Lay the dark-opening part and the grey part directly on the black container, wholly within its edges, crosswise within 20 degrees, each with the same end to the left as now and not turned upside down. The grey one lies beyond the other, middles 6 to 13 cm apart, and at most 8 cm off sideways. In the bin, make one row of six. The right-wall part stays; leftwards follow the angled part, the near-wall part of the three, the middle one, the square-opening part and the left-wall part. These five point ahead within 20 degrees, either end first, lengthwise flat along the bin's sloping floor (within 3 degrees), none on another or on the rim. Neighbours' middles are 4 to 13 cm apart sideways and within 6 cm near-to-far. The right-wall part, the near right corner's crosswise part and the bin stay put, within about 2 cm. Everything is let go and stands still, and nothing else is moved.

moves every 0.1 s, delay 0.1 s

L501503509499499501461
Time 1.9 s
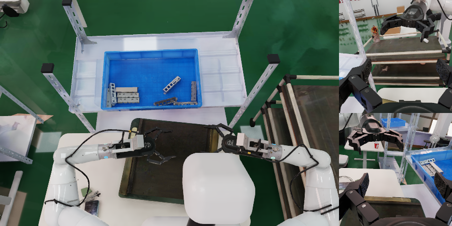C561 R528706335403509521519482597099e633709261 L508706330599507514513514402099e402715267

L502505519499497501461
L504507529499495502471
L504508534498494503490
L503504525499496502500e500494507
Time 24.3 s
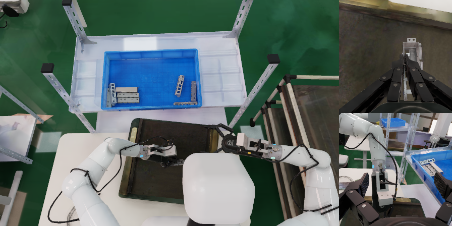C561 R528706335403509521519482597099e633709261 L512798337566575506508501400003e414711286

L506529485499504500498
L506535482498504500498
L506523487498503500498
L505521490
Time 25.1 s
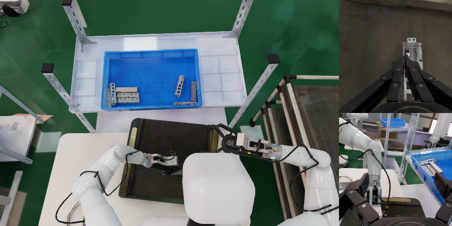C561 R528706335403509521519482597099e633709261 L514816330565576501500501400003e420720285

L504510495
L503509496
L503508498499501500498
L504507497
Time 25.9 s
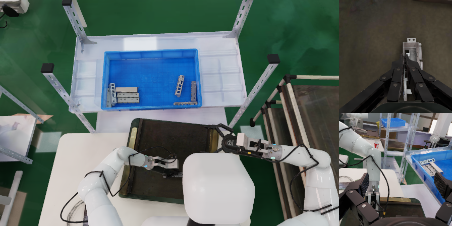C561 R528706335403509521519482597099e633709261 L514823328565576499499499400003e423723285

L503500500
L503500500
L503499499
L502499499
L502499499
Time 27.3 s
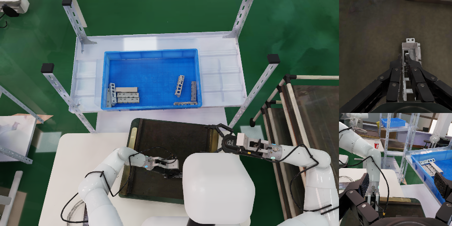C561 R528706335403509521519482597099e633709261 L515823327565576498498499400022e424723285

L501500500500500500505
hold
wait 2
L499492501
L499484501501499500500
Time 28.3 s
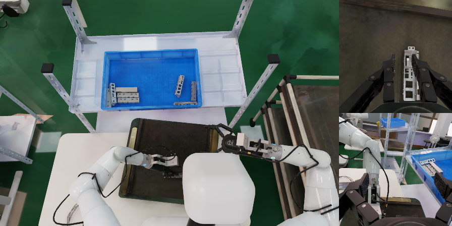C561 R528706335403509521519482597099e633709261 L513808331566575503506499400027e415716284

L473457528501492499500
L471456531501492499500
L469458532501491500500
L470459532501490500500
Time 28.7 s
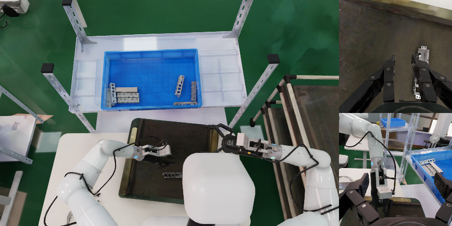C561 R528706335403509521519482597099e633709261 L503791342566574511518499402027e409707283

L470457532501490500500
L470455532502490500500
L471456533503489500500
L471458531502489500500
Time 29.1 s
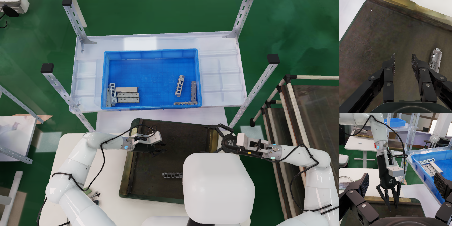C561 R528706335403509521519482597099e633709261 L492775354564573522532500405027e404698282

L471457531502489501500
L469455534503488501500
L470455533504488501500
L471458531504488501500
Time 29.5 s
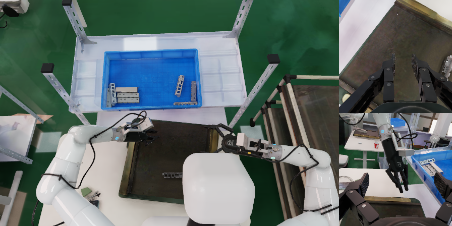C561 R528706335403509521519482597099e633709261 L480758366559573534548502412027e402690282

L471461530504489501500
L471464531504488501500
L471473530504488501500
L474480527505490501500
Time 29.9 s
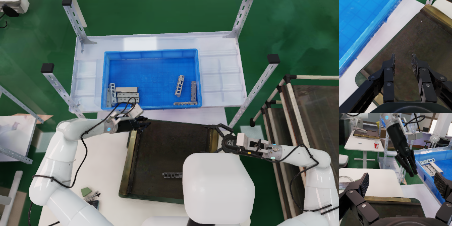C561 R528706335403509521519482597099e633709261 L469744378552572547562507422027e400684281

L474485525504491501500
L483491516502494501500
L482494518502493501500
L478495523503491501500
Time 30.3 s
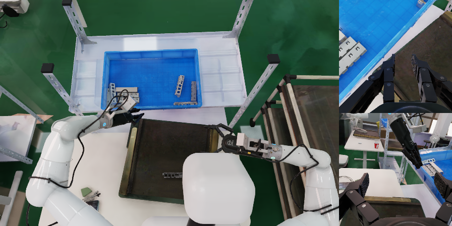C561 R528706335403509521519482597099e633709261 L461740387545570555570510430027e400683280

L476494525504491501500
L475495525504491502500
L474497527503490502500
L476498528504490502500
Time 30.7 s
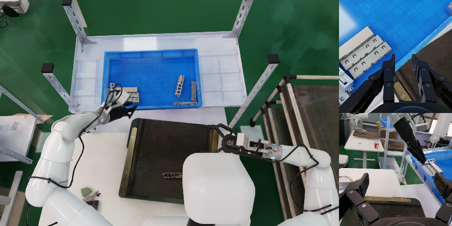C561 R528706335403509521519482597099e633709261 L450738397535568565579515441027e400683280

L486498519503494501500e503506504
L489503519503494501500
L486507526503491501500
L487508526504493502500
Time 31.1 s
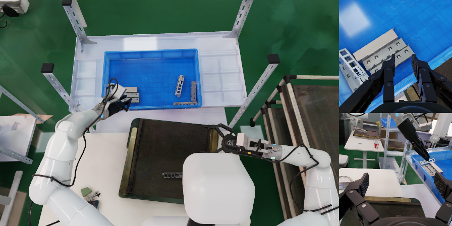C561 R528706335403509521519482597099e633709261 L443738408526564572586519453027e401685282

L492509523504494502500
L492511520503493501500
L497511516503496502500
L499509514503497502500
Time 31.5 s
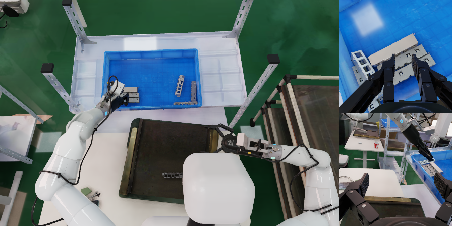C561 R528706335403509521519482597099e633709261 L439740416518560578590523462027e404688284

L499508511502497501500
L501506505
L501505504501499501500
L498504506501498501500
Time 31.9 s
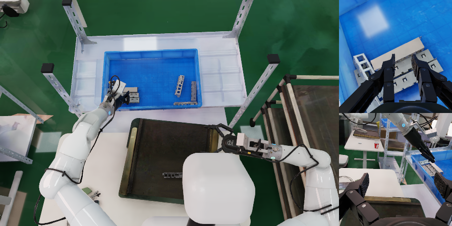C561 R528706335403509521519482597099e633709261 L438742420514558580591524466027e405690286

L500505506501498501500
L500505507502498501500
L500506506502498501500
L501506504
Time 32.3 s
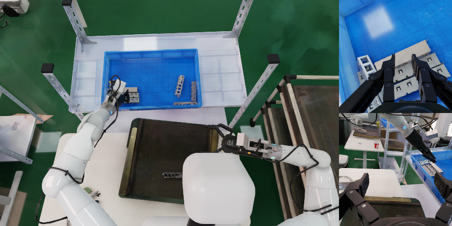C561 R528706335403509521519482597099e633709261 L437743423511556582592526470027e406691287

L501504502
L500502501
L499502500
L500502500
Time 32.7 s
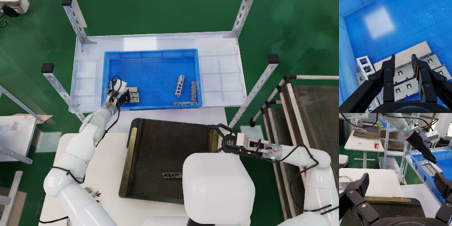C561 R528706335403509521519482597099e633709261 L438744423511556582592526470027e407692287

L500502500
L500502500
L499502500
L499502500
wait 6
L499511502500499501532
L498521504501499501533
L499527503500499500522
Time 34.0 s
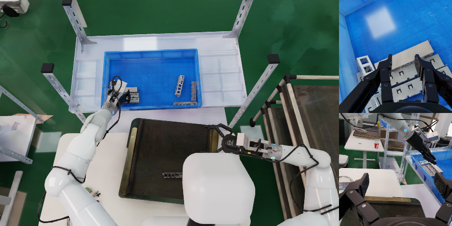C561 R528706335403509521519482597099e633709261 L437747424509555583592528471054e407694287

L498527503500499500506
L499514509
L500504514501500499500
L500494522503501498500
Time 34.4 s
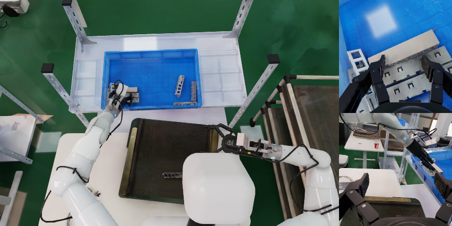C561 R528706335403509521519482597099e633709261 L436753428509555583592528472059e410698289

L499493526503501498500
L498494517
L499493515502500499500
L498494517503501499500
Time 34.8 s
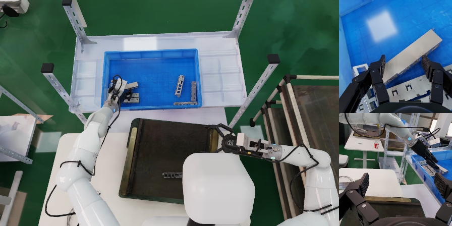C561 R528706335403509521519482597099e633709261 L435752435511552585591528471059e414697292

L496495516
L497498513
L499498511501500498500
L500499510
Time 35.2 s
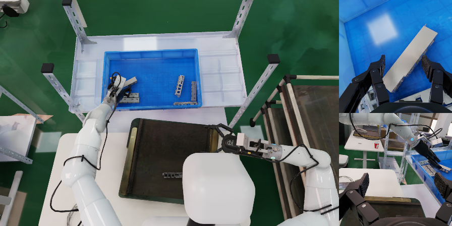C561 R528706335403509521519482597099e633709261 L434751440512550586592528471059e418697295

L499500508501500497500
L500499505
L499502504
L500504503500500498500
